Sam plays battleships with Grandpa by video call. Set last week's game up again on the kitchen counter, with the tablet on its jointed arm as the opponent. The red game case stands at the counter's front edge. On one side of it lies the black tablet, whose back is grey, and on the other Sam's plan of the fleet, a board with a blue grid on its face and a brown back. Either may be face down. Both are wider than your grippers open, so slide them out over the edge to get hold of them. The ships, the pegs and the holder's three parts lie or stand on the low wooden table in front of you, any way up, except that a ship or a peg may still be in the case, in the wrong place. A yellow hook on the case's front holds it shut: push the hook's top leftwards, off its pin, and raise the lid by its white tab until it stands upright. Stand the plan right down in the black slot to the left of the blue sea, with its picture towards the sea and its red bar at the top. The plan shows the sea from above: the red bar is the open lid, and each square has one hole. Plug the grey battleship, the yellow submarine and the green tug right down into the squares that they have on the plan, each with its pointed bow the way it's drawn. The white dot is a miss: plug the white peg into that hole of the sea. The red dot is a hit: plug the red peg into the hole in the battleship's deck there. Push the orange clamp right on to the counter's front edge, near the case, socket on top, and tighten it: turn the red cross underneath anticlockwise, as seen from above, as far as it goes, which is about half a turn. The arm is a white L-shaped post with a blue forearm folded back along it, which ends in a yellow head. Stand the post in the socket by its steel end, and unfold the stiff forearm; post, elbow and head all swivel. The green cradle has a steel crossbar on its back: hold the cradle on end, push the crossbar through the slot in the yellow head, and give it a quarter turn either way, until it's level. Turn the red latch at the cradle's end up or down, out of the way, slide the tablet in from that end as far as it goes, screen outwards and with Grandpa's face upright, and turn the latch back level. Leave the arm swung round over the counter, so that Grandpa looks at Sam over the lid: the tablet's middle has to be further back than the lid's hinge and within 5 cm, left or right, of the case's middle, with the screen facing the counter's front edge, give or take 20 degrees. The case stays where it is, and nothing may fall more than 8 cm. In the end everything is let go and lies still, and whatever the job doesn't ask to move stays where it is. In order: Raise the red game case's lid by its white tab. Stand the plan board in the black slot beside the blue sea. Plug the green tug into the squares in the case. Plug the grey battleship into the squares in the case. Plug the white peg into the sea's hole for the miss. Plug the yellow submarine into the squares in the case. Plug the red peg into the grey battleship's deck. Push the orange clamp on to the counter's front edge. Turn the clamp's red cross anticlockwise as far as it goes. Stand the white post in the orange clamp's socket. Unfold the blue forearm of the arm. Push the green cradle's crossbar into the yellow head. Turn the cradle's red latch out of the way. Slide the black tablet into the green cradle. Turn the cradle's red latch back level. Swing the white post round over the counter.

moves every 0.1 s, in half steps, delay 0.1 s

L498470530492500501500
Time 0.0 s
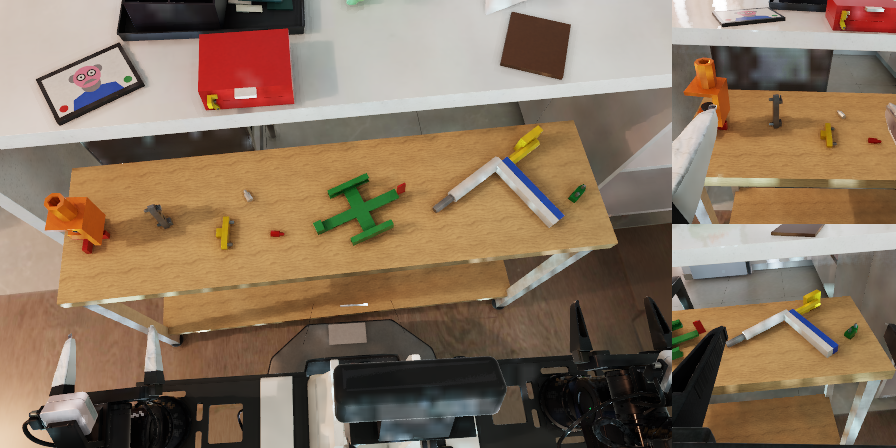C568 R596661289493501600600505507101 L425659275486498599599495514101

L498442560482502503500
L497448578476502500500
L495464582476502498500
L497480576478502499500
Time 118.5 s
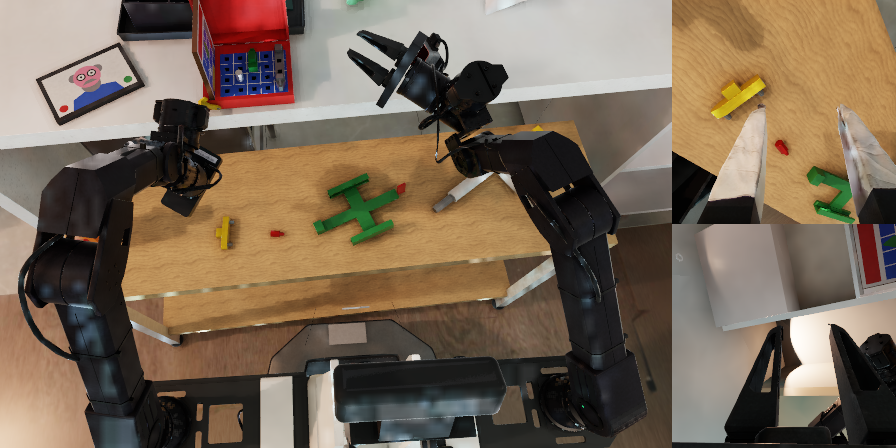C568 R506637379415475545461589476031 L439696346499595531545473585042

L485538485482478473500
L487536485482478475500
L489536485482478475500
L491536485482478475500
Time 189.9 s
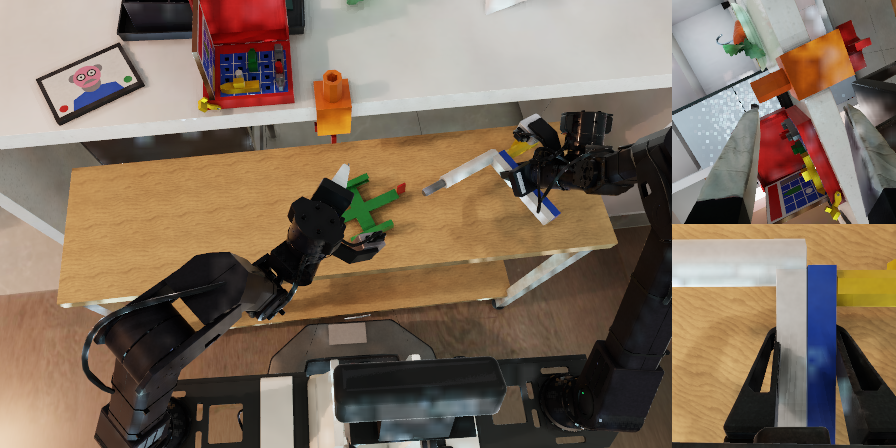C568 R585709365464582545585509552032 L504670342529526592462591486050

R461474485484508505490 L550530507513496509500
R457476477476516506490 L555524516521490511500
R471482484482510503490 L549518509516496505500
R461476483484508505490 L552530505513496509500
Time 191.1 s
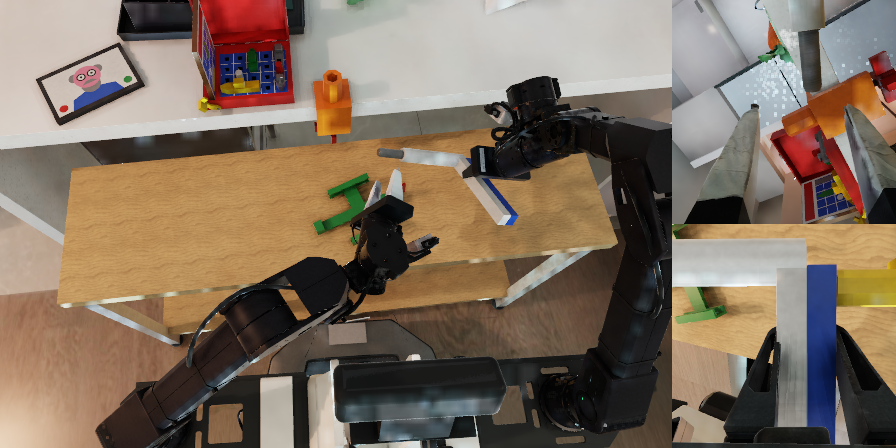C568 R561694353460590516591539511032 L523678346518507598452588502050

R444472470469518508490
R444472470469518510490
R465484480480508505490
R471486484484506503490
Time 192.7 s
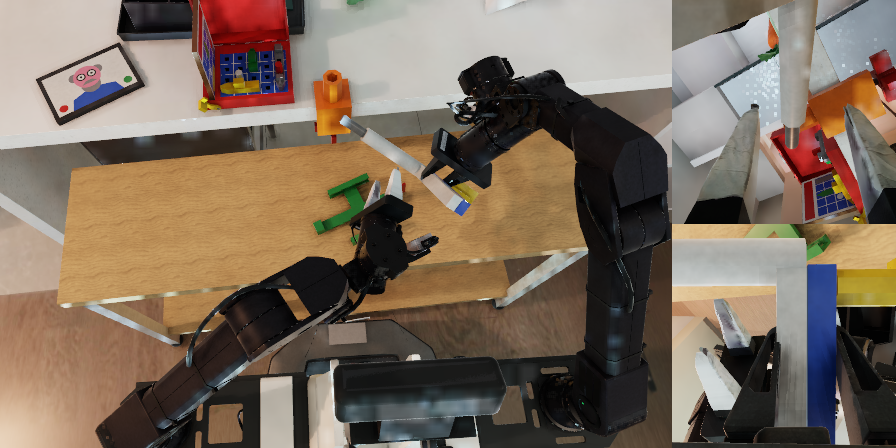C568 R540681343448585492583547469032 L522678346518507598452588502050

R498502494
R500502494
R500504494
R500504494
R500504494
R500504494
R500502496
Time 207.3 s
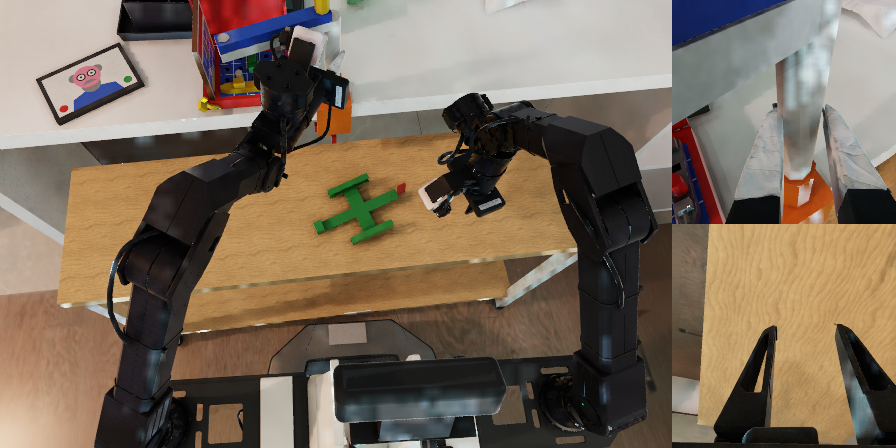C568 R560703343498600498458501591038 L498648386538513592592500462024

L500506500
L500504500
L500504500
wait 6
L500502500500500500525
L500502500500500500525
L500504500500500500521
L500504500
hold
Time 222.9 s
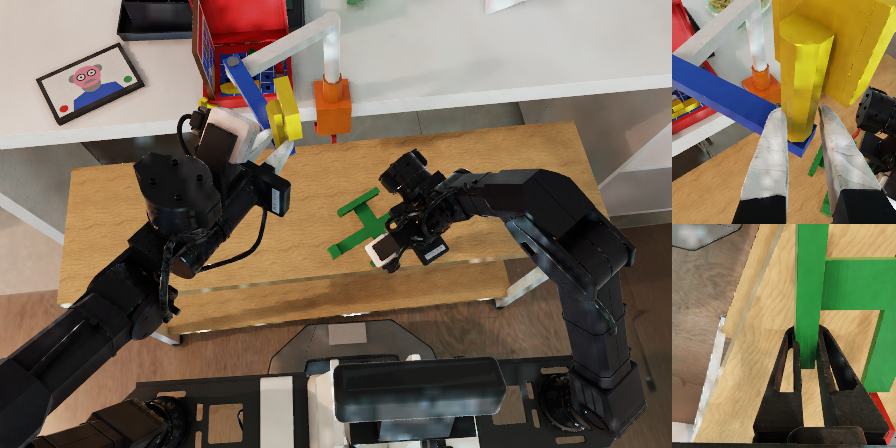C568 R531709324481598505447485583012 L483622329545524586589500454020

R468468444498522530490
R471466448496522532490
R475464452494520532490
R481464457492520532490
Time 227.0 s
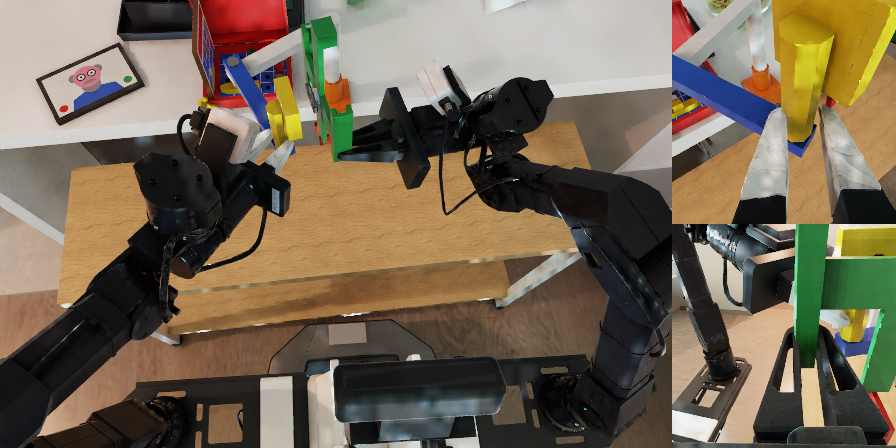C568 R500617319406488469469499595012 L483622329545524586589500454020

hold
R496500496502500500490
R491502491504500500490
R491504489
R493502489
R493502489502498500490
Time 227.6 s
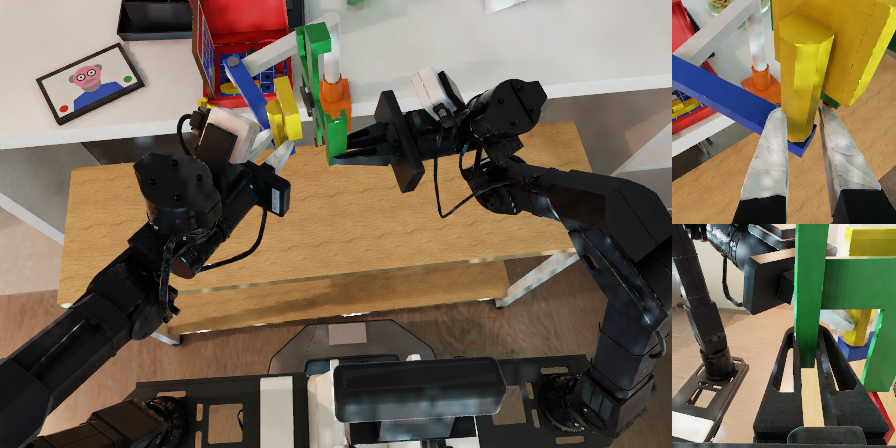C568 R499617318406488469469496595012 L483622329545524586589500454020

R493504489
R496504494
R498504498
hold
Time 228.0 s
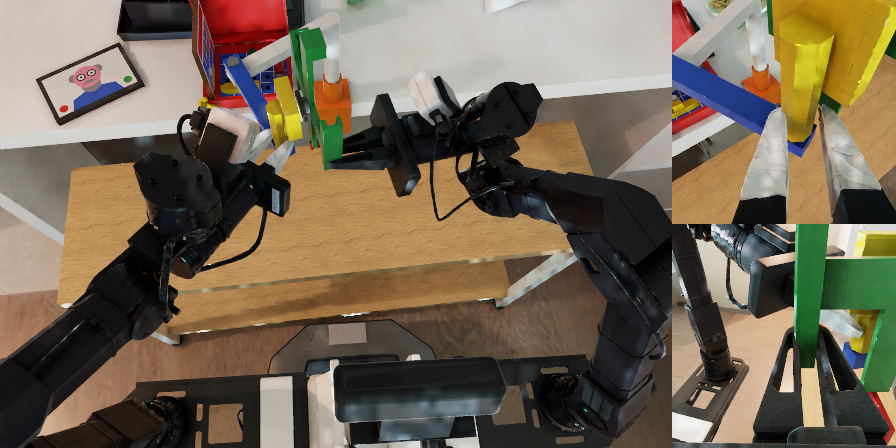C568 R497617317406488468468494595012 L483622329545524586589500454020

hold
hold
hold
hold
hold
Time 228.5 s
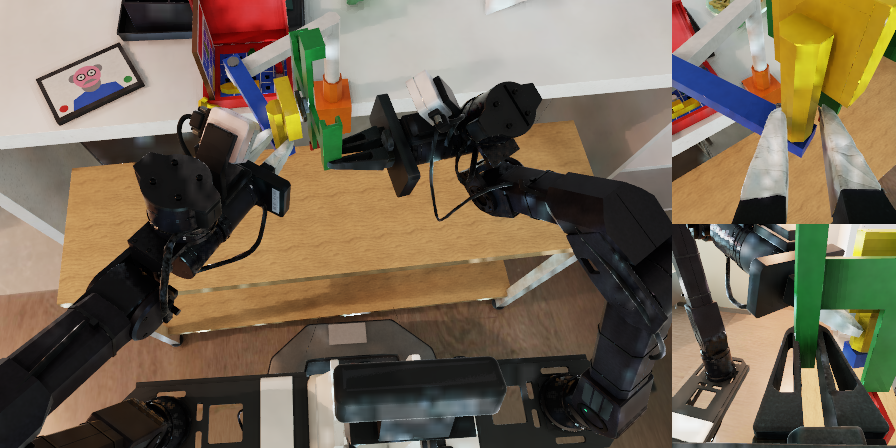C568 R497617317406489468469495595012 L483622329545524586589500454020

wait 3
R496500498498502498490
R490502497
R486500493
R486500495
R484500495
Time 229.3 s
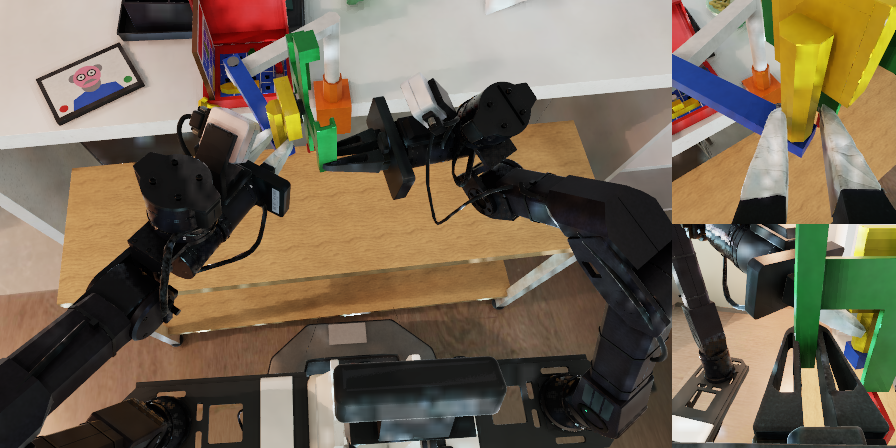C568 R496618316405489470470496595012 L483622329545524586589500454020

R484500495
R490502497
R496502498
hold
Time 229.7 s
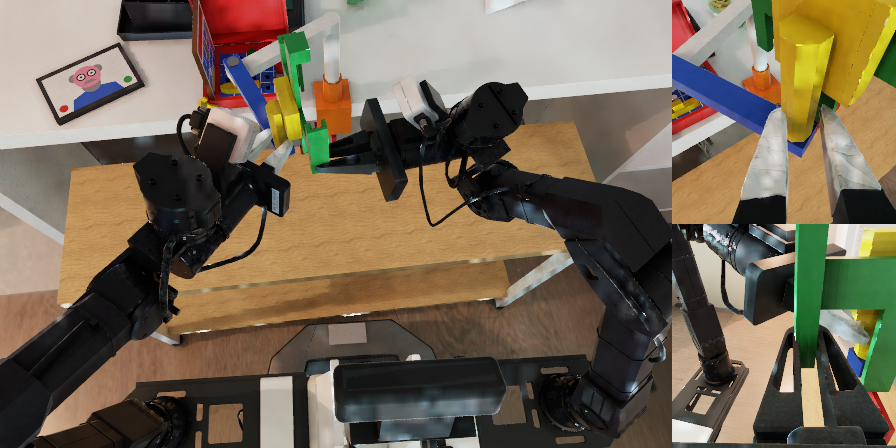C568 R494618316405489470470497595012 L483622329545524586589500454020

hold
hold
R496502500
hold
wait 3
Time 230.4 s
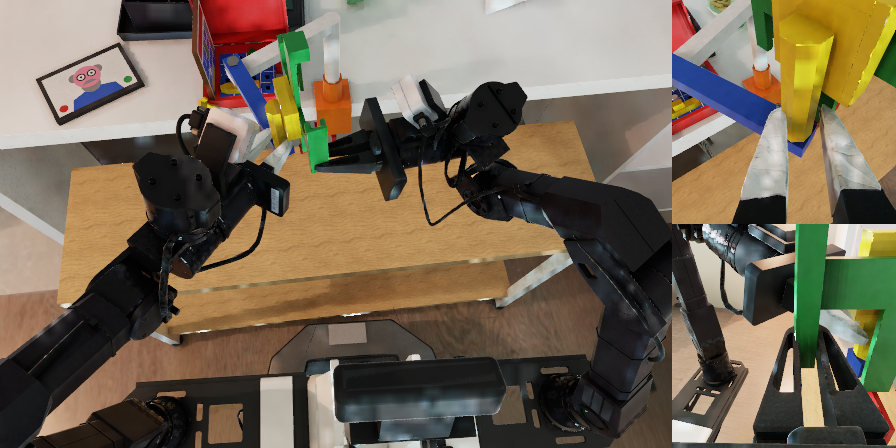C568 R494618316405489470470496595012 L483622329544524586589500454020

R500492494482500495490
R501482490467500490490
R501478490461500487490
R501478490463500487490
R499478492463500487490
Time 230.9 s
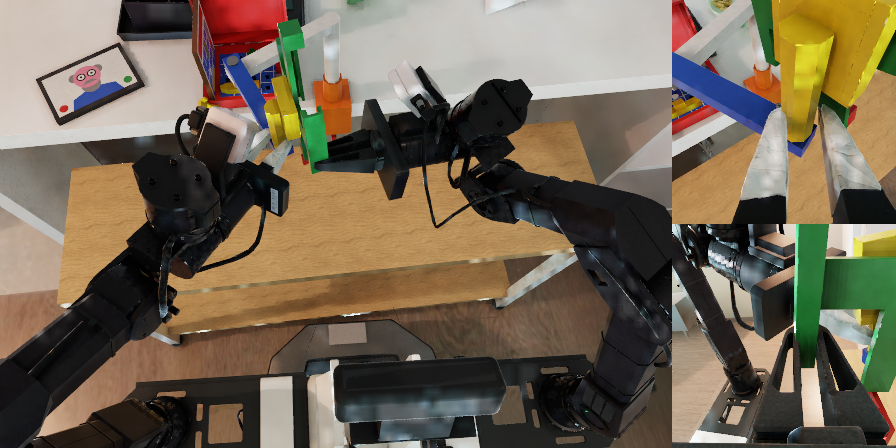C568 R494614315405489472470518594012 L483622329544524586589500455020

R499476492461502487490
R498476494461502489490 L504500498
R500476496461500489490 L504498498
R500476498463500487490
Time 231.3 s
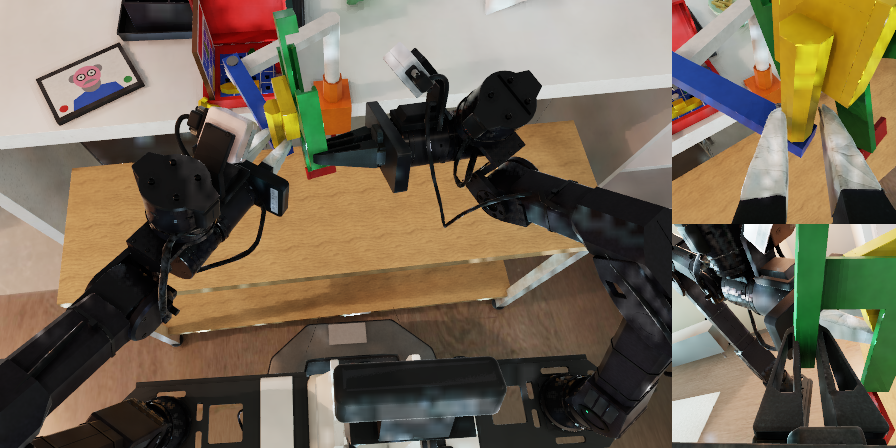C568 R494610314404490476474545585012 L483622329544524586589500455020

R498476500463500487490
R498476502461500487490
R496476504463500487490
R496476506463500487490
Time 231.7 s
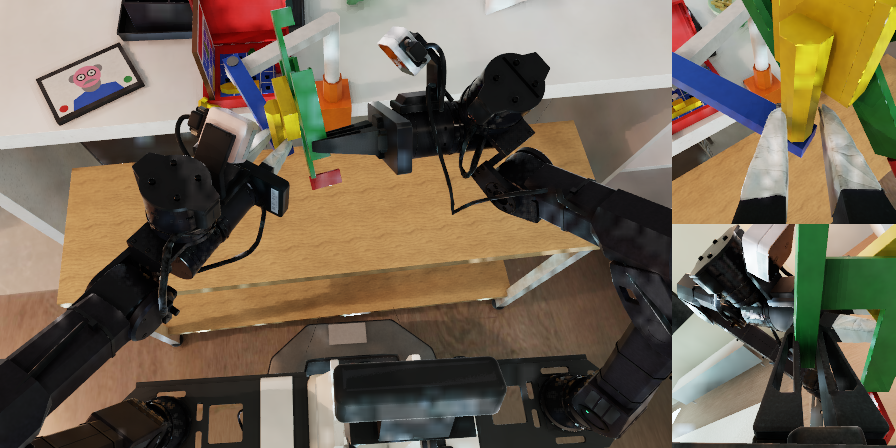C568 R494605315403492478479569570012 L483622329544524586589500455020

R495476508463500489490
R495478510463500489490
R495478510463500489490
R493480512463500487490
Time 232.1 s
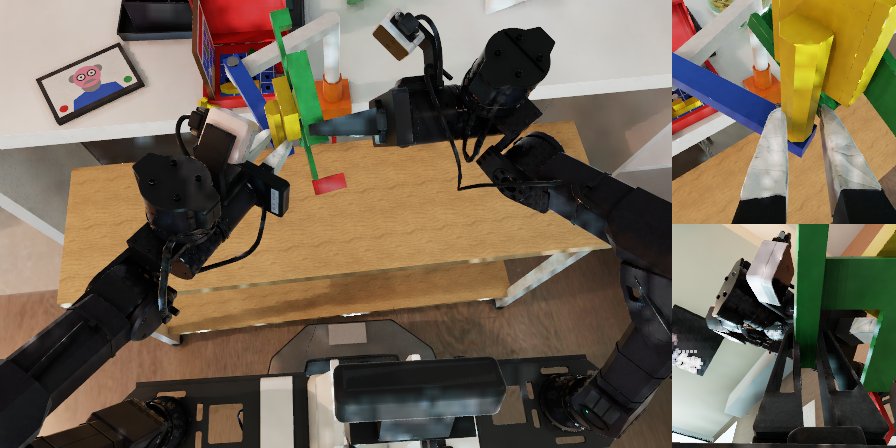C568 R493601316402495481486586548012 L483622329544524586589500454020

R493482514463500487490
R493482516463500489490
R493484518463500489490
R491486517465500490490
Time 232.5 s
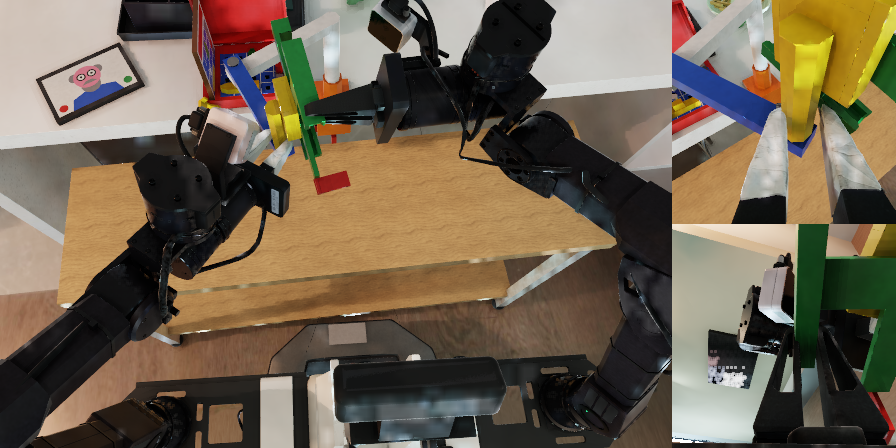C568 R492597319402498482494597523012 L483622329544524586589500454020

R491486517463500487490
R493492512478500493490
R496496504494500498490
R498498500
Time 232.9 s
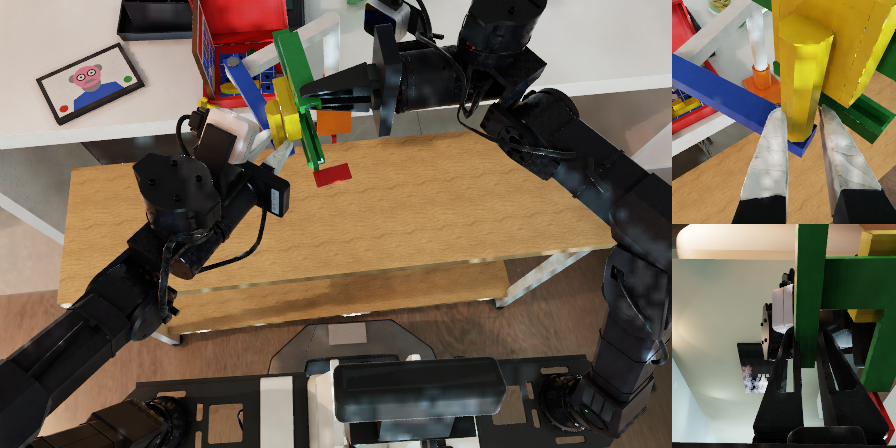C568 R491596322402501483501600503012 L483622329544524586589500454020

hold
hold
R498500500500500502516
R498500500500500502516
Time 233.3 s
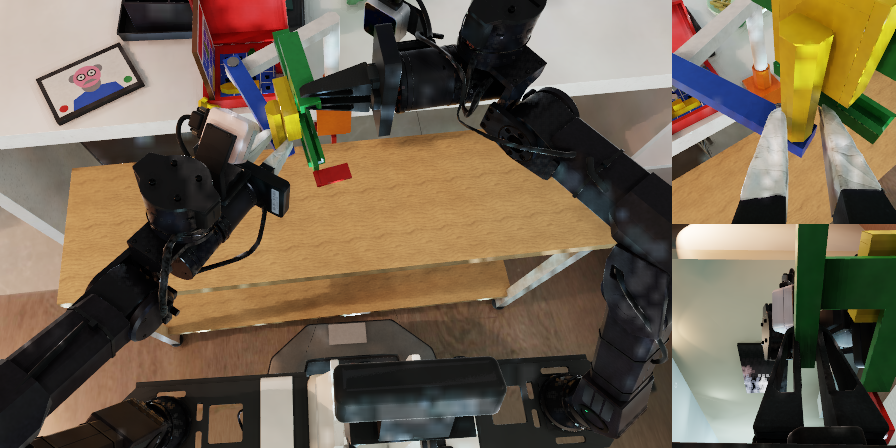C568 R491595322402501483501600503013 L483622329545524586589500454020

R500500500500500500513
R503506508 L490498503
R504504506 L490500503
R504500504 L492500503
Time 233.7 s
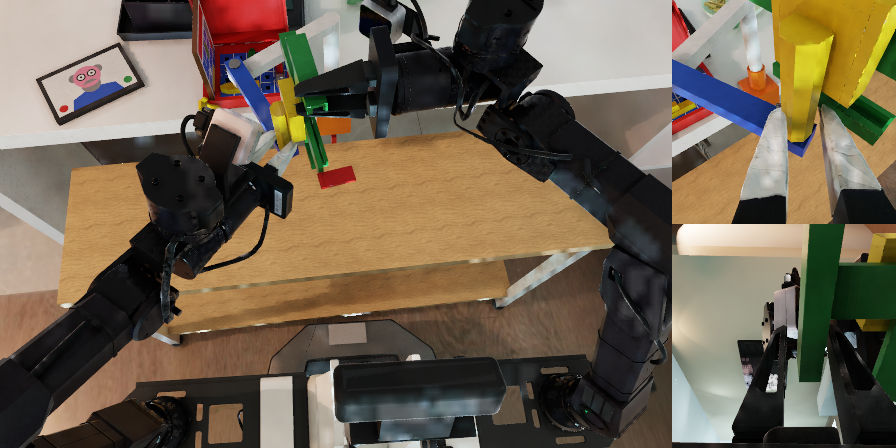C568 R490595320402501482500600504026 L485622329546524585588501452020

R502500504 L494500502
R528500508 L494500502
R551500511 L496500502
R569500515 L496500502
R565492510
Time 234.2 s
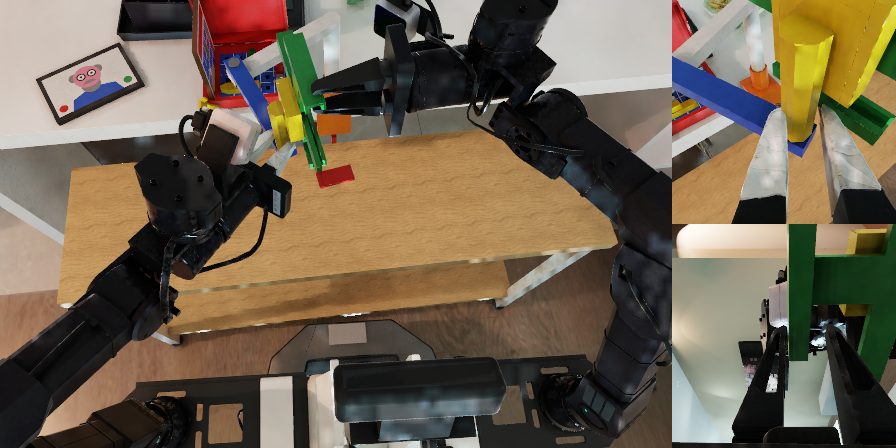C568 R496596323402501482501600502026 L484622329545524586588501453020

R550494505
R540496505 L500500500500496500490
R536498504 L500500500500492500490
R532498504 L502500500500492500490
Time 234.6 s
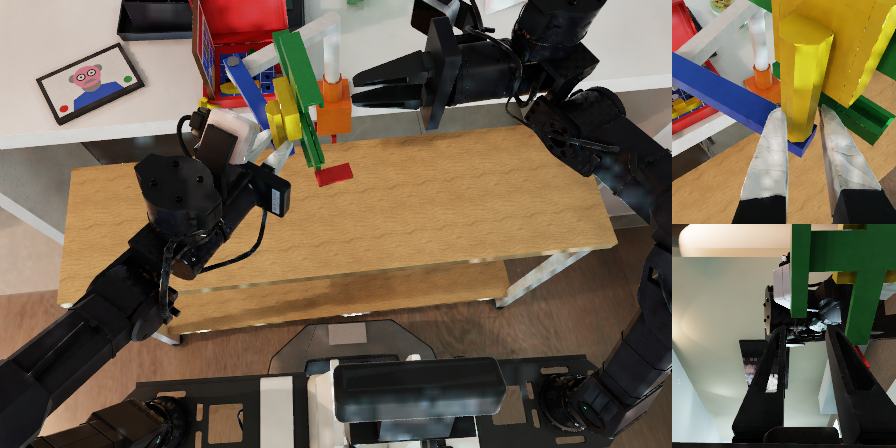C568 R505596324402501482501600502026 L483622329543524587590501455020

R526498504 L504500500500492500490
R520498501 L504500498
R518498501 L504500498498496498490
R518498501 L504500500498496500490
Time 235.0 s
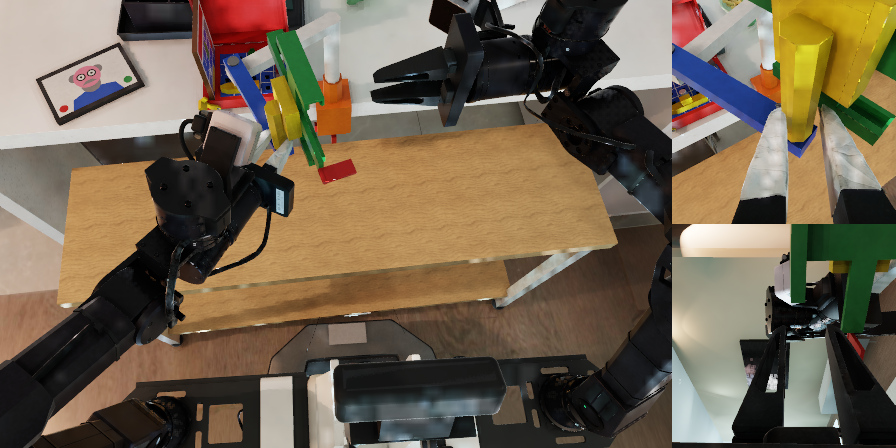C568 R510596325402501483501600502026 L483622329539524589592500460020

R518498501 L504500500500496500490
R514498501 L504500498
R508500499 L504500498500486500490
R504500498 L504500498500476500490
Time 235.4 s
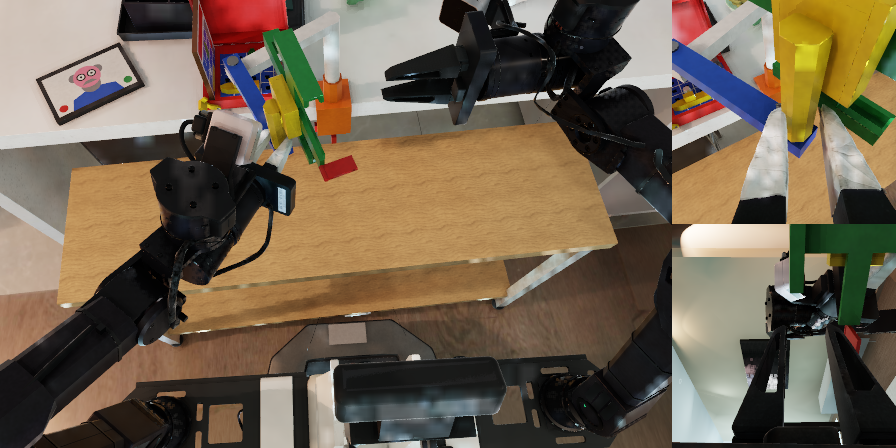C568 R512595326401501483501600502026 L482622329534524591594500465020

L508502499498474500490
L510502499498474500490
L508502499500474500490
L510502497500474500490
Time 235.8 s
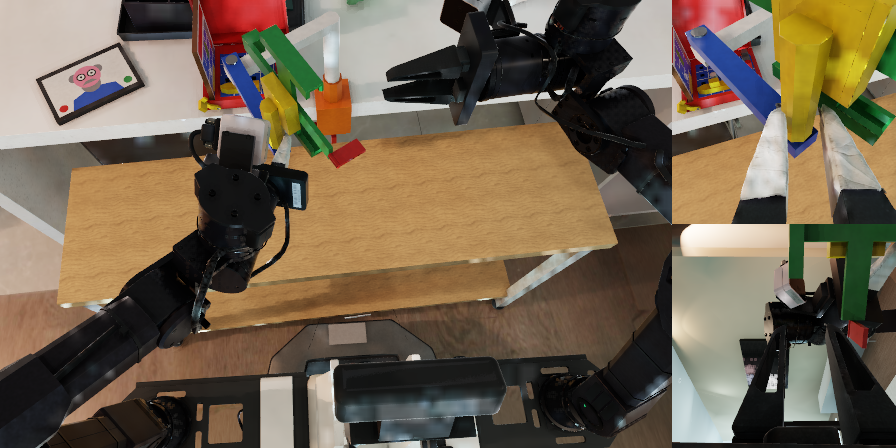C568 R513595326402501483501600503026 L482622329515525596599499485020

L510502497500474500490
L510502499498474500490
L510500499498486500490
L510502499
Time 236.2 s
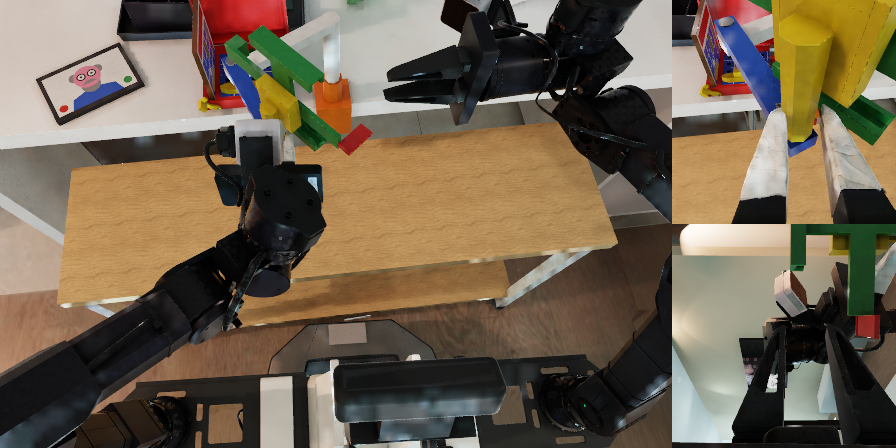C568 R513595326402501482500600503026 L482622329497525597600498504020

L506502498
L506502498
L506502498
L506502498
L506502498
L506502498
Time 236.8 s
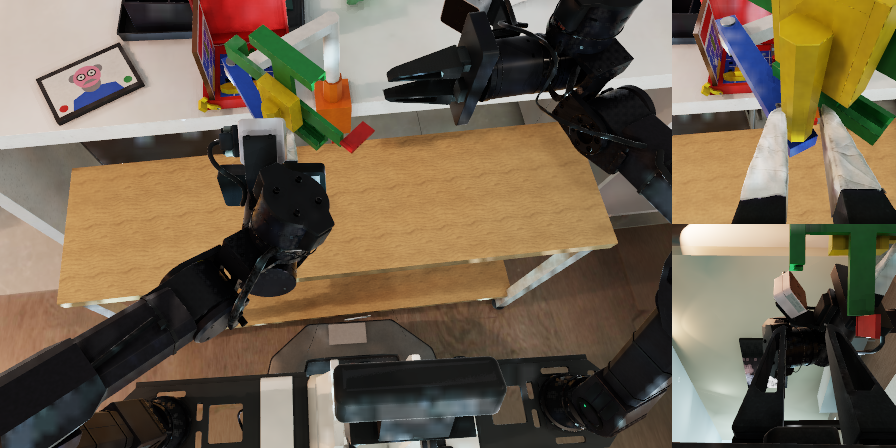C568 R513595326402501482500600503026 L482622329496525597600498505020

L504502498
hold
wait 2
R479500485502514500500
R458502469502530498500
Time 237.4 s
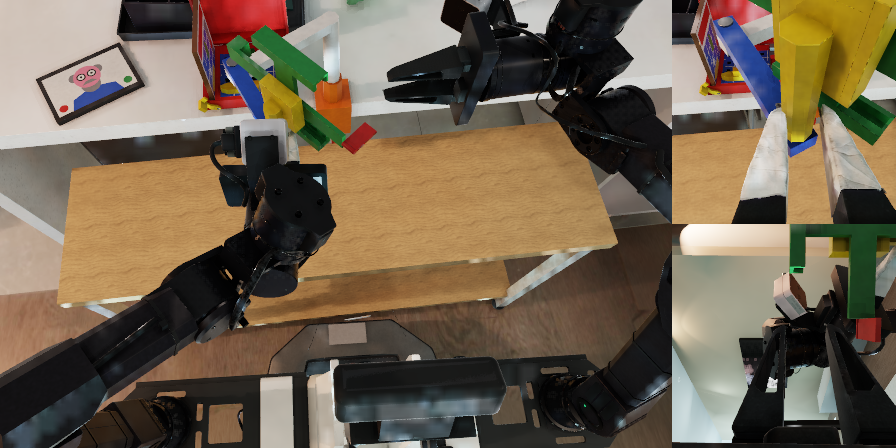C568 R512596326401501485501600503026 L482622329496525597600498504020

R455502447502532498500
R466500440500532498500
R483508449500534498500
R491512451500534498500
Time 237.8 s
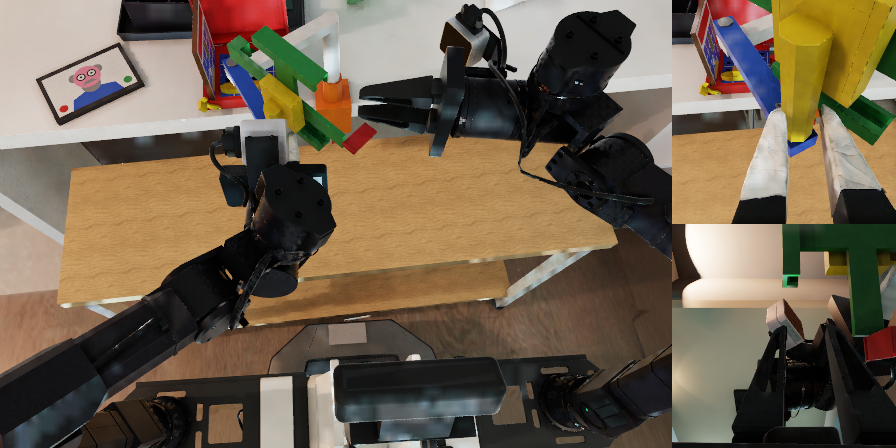C568 R506597320401503511503600503026 L482622329496525597600498504020

R503516460498534498500
R509520462498532500500
R512524471498534502500
R514528475498534504500
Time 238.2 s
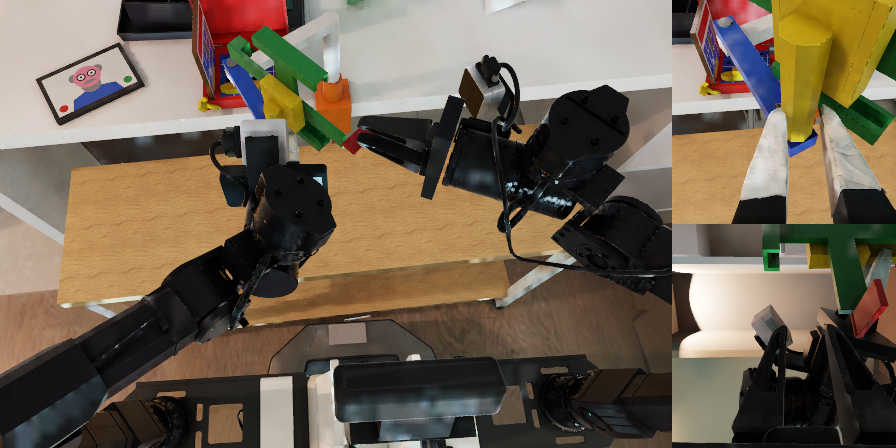C568 R506601315407504536505600502026 L483622329496525597600498504020

R507518480498518502500
R505516484500514502500
R506518494502522502500
R505522490500520502500
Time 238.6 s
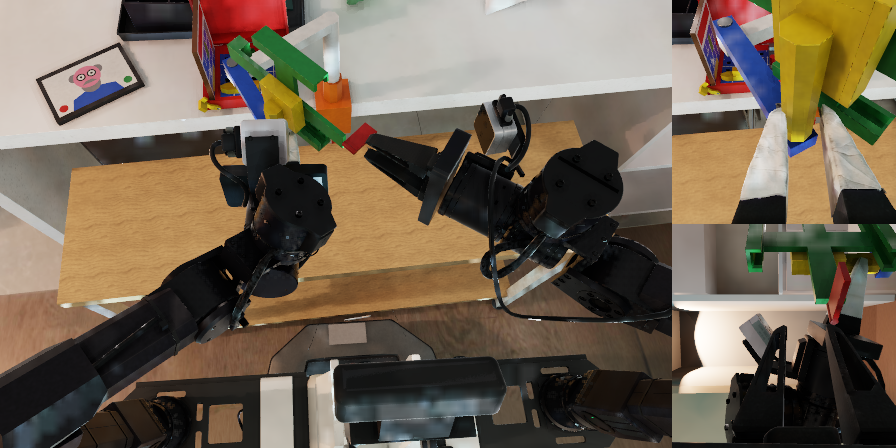C568 R509604313415502552503600502026 L483622329496525597600498504020

R501514490498510502500
R500510494500510502500
R502512496502514502500
R500516494502514502500
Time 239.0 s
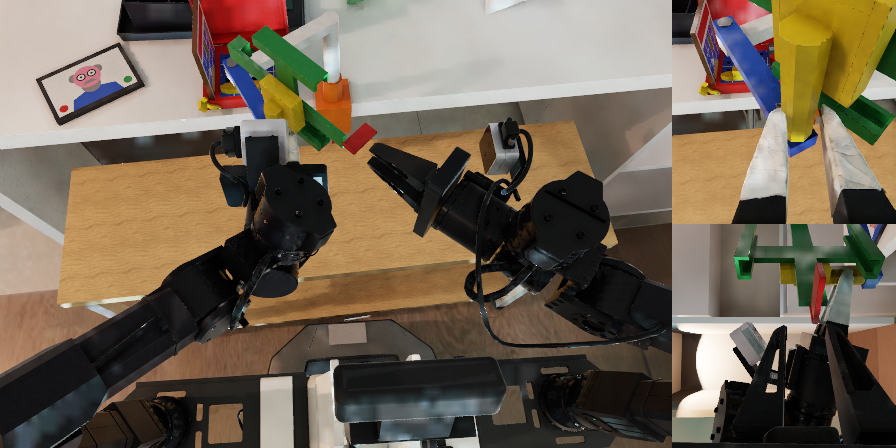C568 R510607313421501561502600502026 L483622329496525597600498504020

R498518494500514502500
R498514496500512502500
R496508494
R496504496
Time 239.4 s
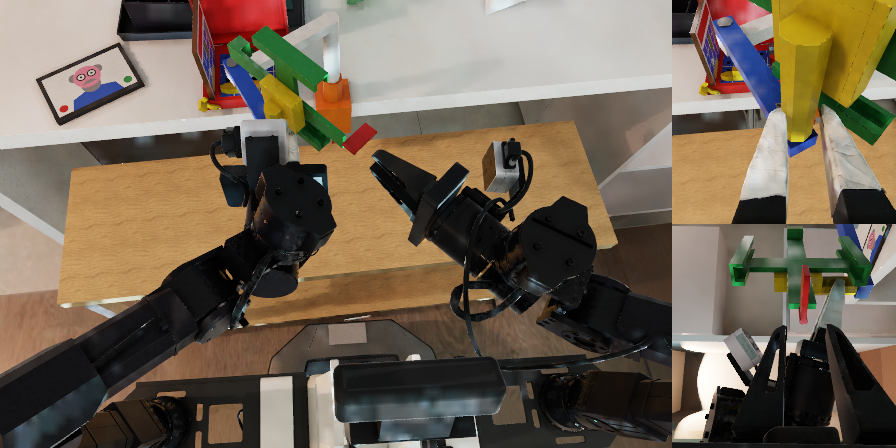C568 R510609312427499568501600503026 L483622329496525597600498504020

R496504498
R498502500
R498504500
hold
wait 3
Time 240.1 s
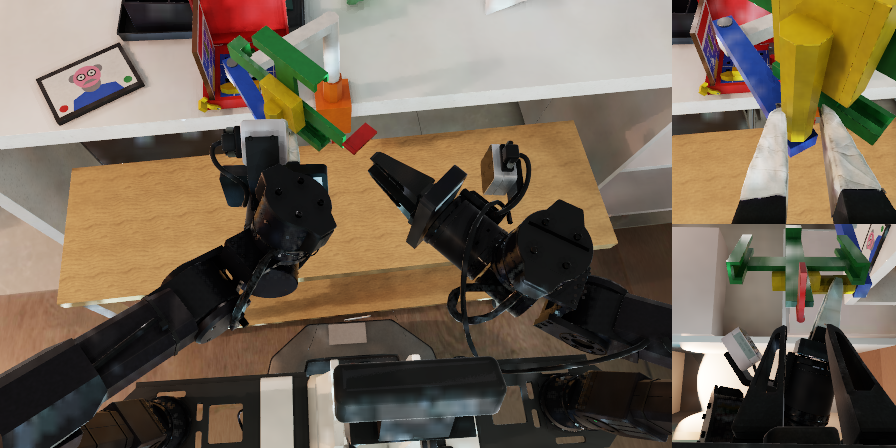C568 R510610312427499568501600503026 L483622329496525597600498504020

hold
R483500509
R469502516498500502500
R467502520
R475500518
R479496517
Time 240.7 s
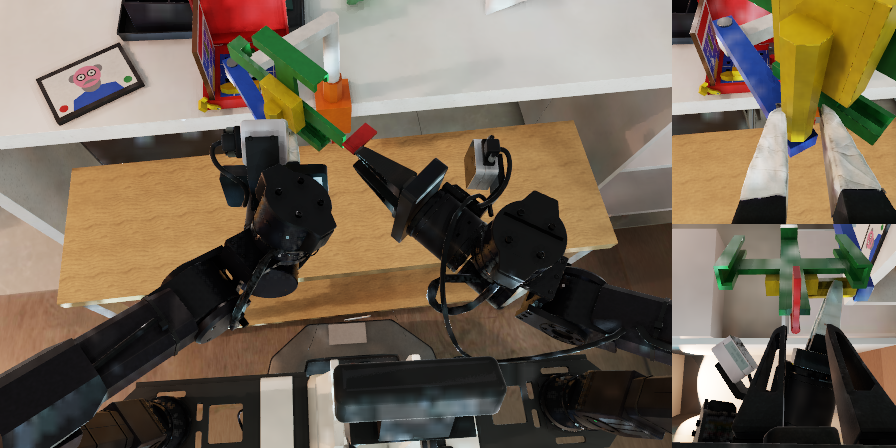C568 R506611315427500568501600501026 L483622329496525597600498504020

R481494519
R487496511500498500473
R495496508500498500473
R502496504500500500486
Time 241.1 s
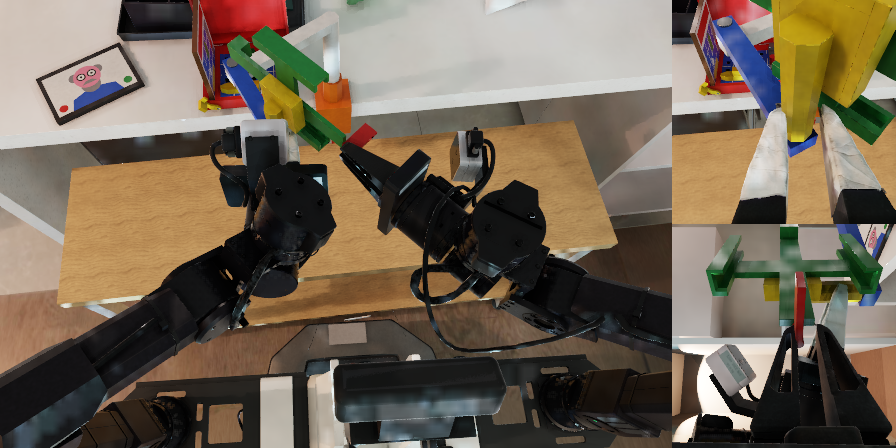C568 R502610317426499568501600501010 L483622329496525597600498504020

R502498504500500500495
R502498502500500500495
R502498502500500500495
R502498502524500478495
R502500502549500453495
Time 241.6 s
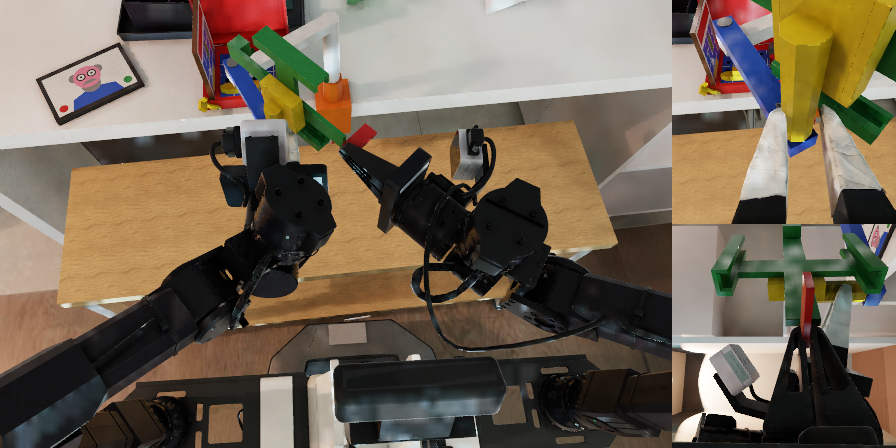C568 R502610317426499567503600505005 L483622329496525597600498504020

R502500502560500444495
R502500502560500446495
R502500502560500446495
R502498502560500446495
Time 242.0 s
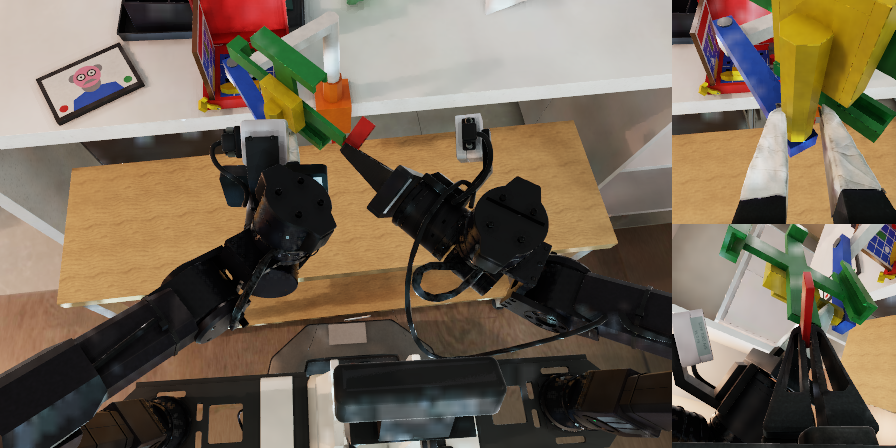C568 R502610317426500567539581544005 L483622329496525597600498504020

R500498500560500446495
R500498500562500446495
R500498500562500446495
R500498500560500446495
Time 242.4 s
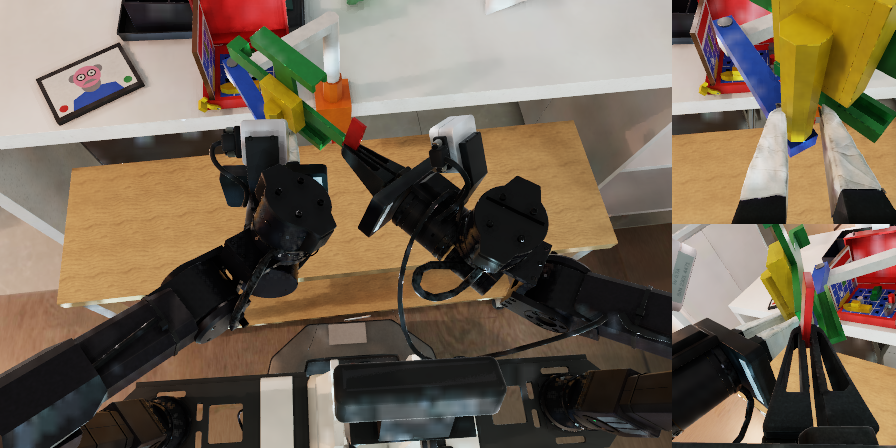C568 R502610317426500567563533570005 L483622329496525597600498504020

R498498500560498448495
R498498498560498446495
R498498498534498470519
R498498498509498493519
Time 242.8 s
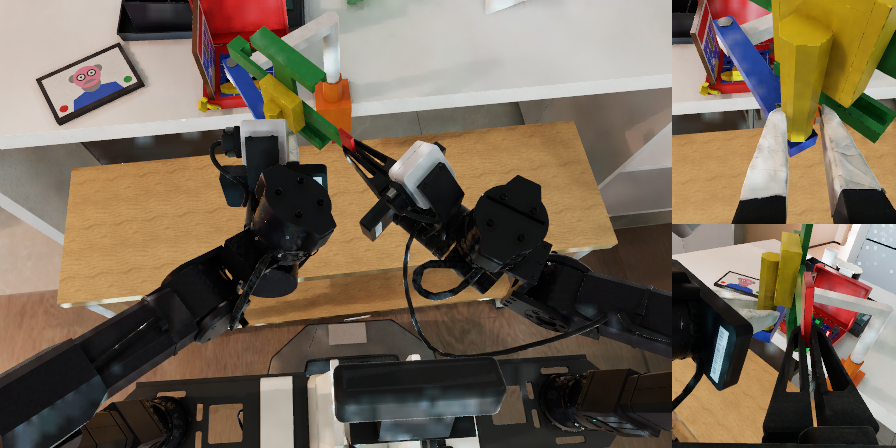C568 R503610317426500567566478572007 L482622329496525597600498504020

R498498498502500500515
hold
hold
hold
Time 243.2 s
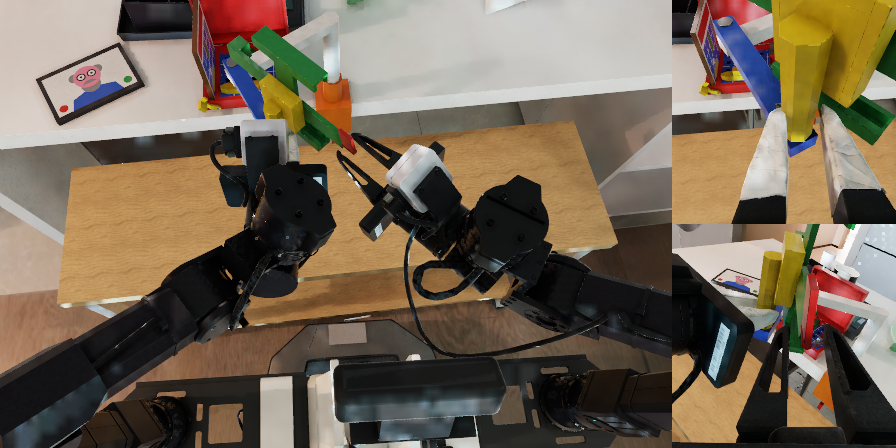C568 R502610317426500567565476572023 L482622329496525597600498504020

hold
R511500489
R519500481
R522500477
R519494479
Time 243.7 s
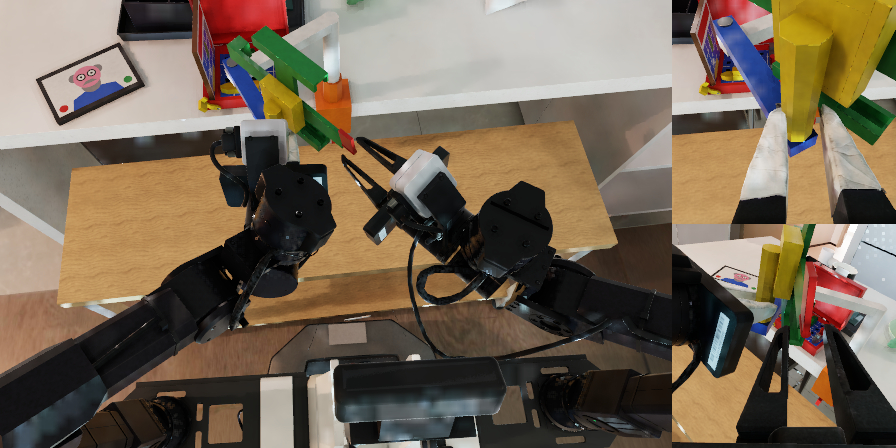C568 R504611316426501568565476572023 L482622329496525597600498504020

R515496483
R513498485
R513500485
R513500485
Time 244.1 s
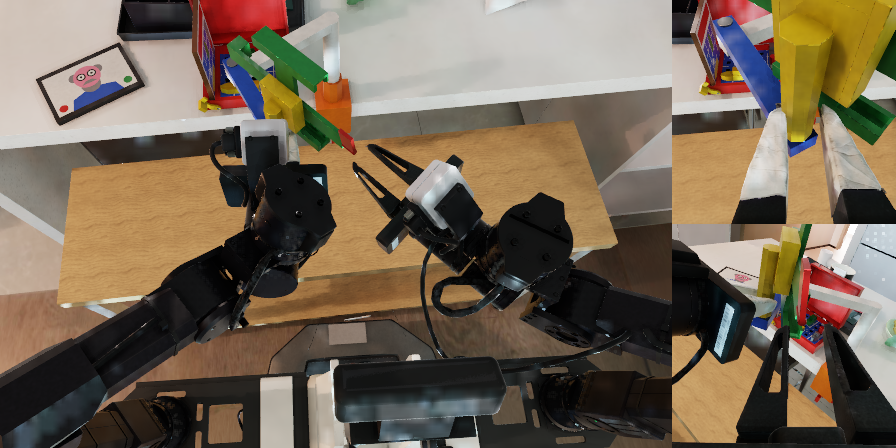C568 R507610313426500568566476572023 L482622329496525597600498504020

R513500487
R509500491
R504500494
R500500496
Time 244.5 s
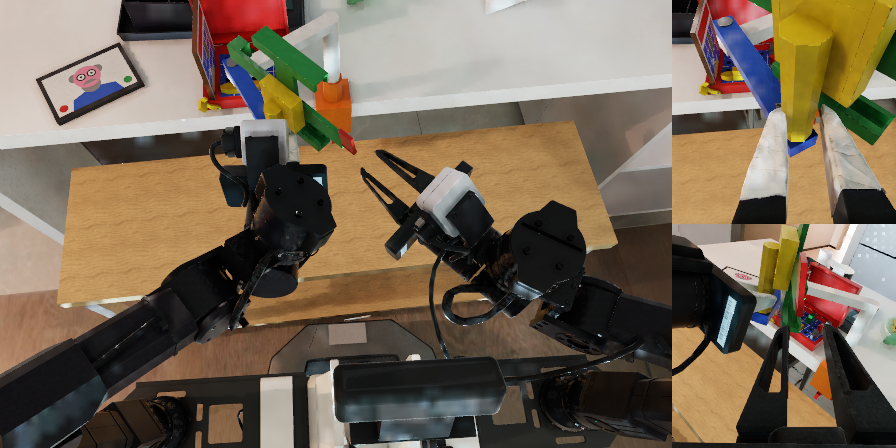C568 R509610312426500567566476572023 L482622329496525597600498504020

hold
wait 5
L500500500500500500514
L500500500500500500513
L500498502500500500511
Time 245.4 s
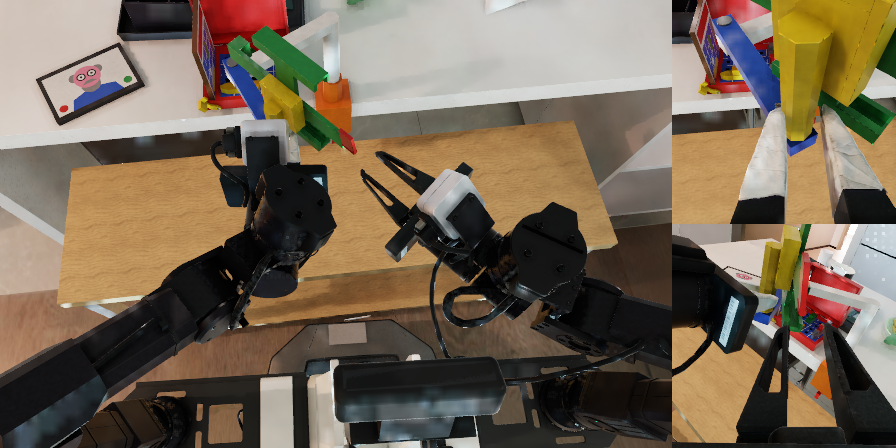C568 R509610311426500567565476572023 L483623329497526596600499504026

L498486502504498496500
L498486502504498496500
L498488502
L498484472502500498540
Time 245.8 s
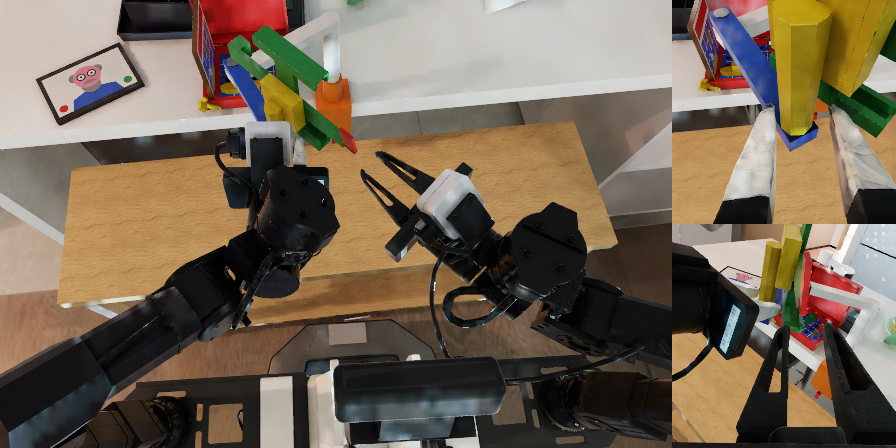C568 R509610311426500567565476572023 L483624329496527596600500504032

L498482442500500498540
L500480434500502498540
L473494452495502488536
L446510466489502479524
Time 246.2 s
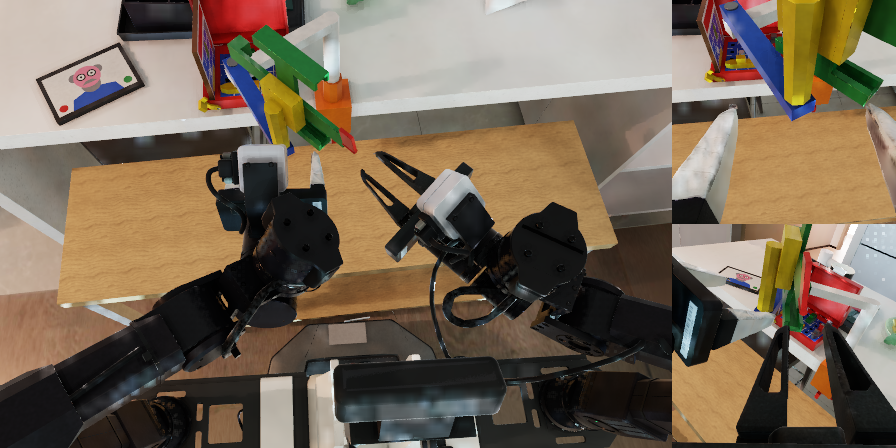C568 R509610311426500567565476572023 L482621320497527596600497504084

L433514476487500479510
L433522488487498477500
L434534500486494473500
L444532504487492479500
